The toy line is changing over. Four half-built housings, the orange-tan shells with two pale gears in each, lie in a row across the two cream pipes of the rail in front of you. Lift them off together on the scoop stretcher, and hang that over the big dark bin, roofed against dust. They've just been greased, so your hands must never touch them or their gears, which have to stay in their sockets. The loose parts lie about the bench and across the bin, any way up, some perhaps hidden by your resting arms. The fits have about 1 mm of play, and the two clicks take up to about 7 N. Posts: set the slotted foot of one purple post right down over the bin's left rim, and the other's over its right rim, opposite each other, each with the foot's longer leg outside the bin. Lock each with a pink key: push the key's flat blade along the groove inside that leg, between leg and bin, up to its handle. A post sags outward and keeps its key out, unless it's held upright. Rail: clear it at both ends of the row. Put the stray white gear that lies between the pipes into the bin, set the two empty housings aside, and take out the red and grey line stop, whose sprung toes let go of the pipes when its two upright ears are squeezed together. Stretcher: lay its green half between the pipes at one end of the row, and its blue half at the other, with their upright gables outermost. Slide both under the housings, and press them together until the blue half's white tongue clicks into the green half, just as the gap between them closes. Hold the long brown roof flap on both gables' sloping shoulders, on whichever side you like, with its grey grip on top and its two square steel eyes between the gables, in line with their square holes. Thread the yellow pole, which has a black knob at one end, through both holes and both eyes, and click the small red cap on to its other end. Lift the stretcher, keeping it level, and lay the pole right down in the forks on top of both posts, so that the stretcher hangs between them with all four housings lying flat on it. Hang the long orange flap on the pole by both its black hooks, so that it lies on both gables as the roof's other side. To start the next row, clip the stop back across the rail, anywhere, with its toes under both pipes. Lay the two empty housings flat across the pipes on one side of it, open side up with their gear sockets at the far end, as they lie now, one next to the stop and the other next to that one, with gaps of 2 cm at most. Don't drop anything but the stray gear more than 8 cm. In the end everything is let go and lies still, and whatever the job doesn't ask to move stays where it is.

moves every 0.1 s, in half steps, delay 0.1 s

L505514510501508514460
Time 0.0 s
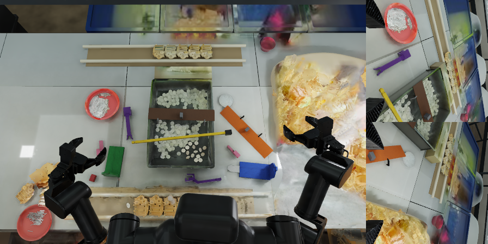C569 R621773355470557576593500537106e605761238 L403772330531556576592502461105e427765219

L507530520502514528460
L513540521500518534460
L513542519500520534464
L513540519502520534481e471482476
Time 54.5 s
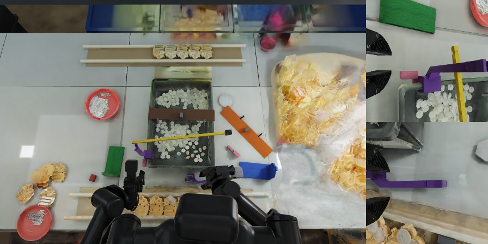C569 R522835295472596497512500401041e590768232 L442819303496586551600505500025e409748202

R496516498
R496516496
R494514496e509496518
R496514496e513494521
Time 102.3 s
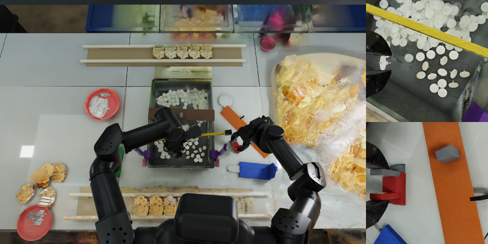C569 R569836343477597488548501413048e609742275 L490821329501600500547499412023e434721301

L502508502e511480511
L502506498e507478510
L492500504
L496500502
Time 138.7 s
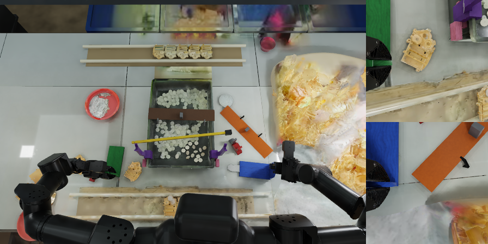C569 R614830312502597525599501489008e642709243 L410830302550586495491500400008e384712252

R495438480502498500493 L506424494502512498493
R488436461502496500493 L513414487502524496493
R483458437500494500493 L517424485502526496493
R480476429498494500493 L515440485502526496493
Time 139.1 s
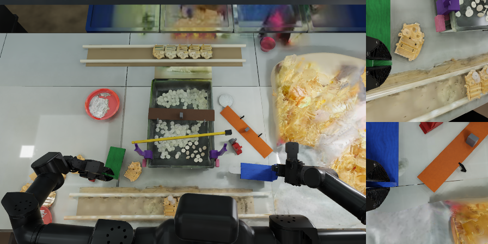C569 R612819307502596527600501490008e643699239 L411817298550586488480498402008e381706246

R480484425498494500493 L515450481502526496493
R480492427 L513456481502526498493
R480502423498496500493 L513458481502526498493
R478506421496494500493 L515462481502524498493
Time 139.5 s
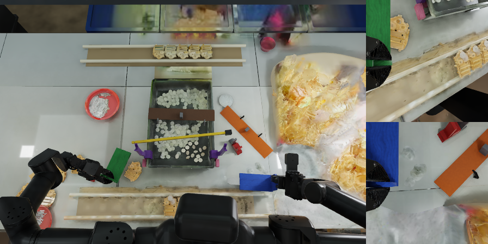C569 R609816294501596527600500494008e643690234 L414808293548585478462498408008e380704242

R480512423498494500493 L515466479502526498493
R480518425 L517468475502530496493
R482520433496496500493 L513474481502526496493
R485522439e500500508 L513478477502528498493
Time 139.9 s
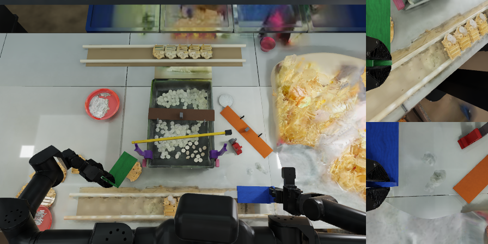C569 R605818280500596527600500498008e643686232 L417801287545584469445499417008e380703241

R487526443500496500493e500508508 L518480469502534500493
R490520456 L522486465502538498493
R495508478 L520492465502540498493
L520504465502540498493
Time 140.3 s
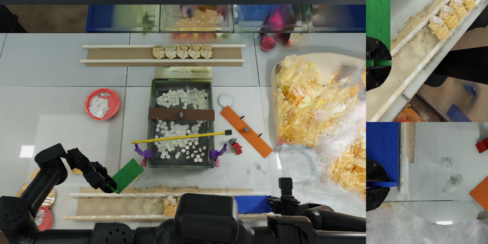C569 R603822271500597526600500500008e643687233 L420799280536584459426500433008e380703242

L524510465502540498493
L522522461502540498493
L522530459502540498493
L522538459500538500493
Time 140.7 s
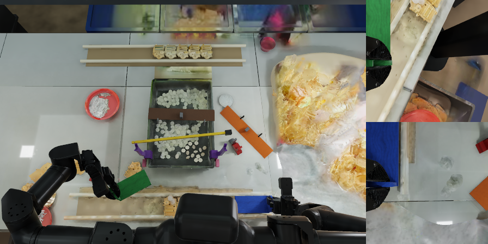C569 R603822271500597526600500500008e643687233 L423802272524585452410501457008e381704246

L524544459502538500493
L522548461502536500493
L518544465500530498493
L515536473500522498493
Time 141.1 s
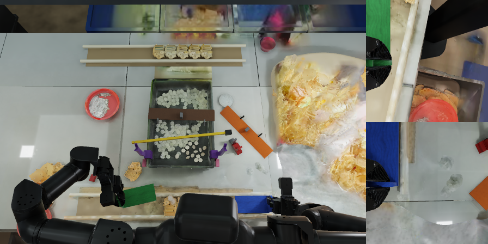C569 R603822271500597526600500500008e643687233 L426811265510586450402501481008e383708252

L509524481500514500493
L509520485500512500493
L509520489502510500493
L507518490500510500493
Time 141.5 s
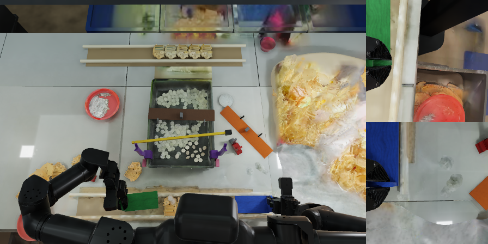C569 R603822271500597526600500500008e643687233 L428817261505586449400500492008e384710255

L506514492500508500493
L506512494
L504510494500504500493
L506510494500506500493
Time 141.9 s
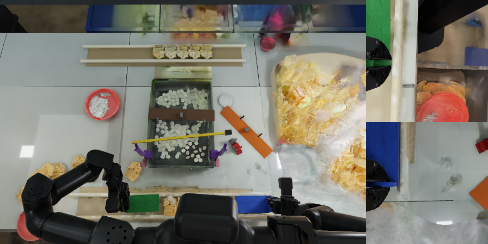C569 R603822271500597526600500500008e643687233 L428820260502586449400500496008e385711257

L506510494
L506508494500504498493
L504506496
L504502498
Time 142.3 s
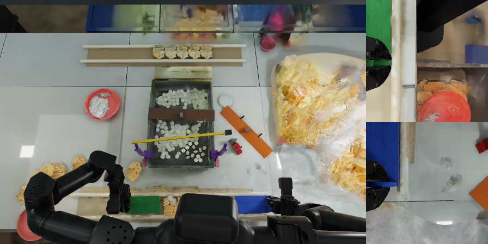C569 R603822271500597526600500500008e643687233 L429822259501586450400500499008e386712258

hold
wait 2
R500508498498500500493 L502508498
R500516498 L502514496
R502530500 L500528496
